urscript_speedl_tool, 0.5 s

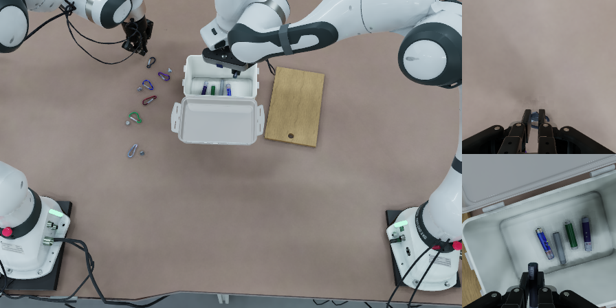R 23 1014 732, 4 100 1, -95 3 32, 13. L -283 1077 853, 0 100 1, 53 -1 85, 13. Camera 1123, 1 91 41, 100 -1 0

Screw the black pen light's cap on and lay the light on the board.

speedl(in_tool([-0.014, 0.010, -0.046, -0.22, 0.11, 0.39]), a=5) # right
rq_move(254) # right
speedl(in_tool([-0.084, 0.026, -0.083, -0.16, -0.22, 0.24]), a=5) # left
rq_move(255) # left
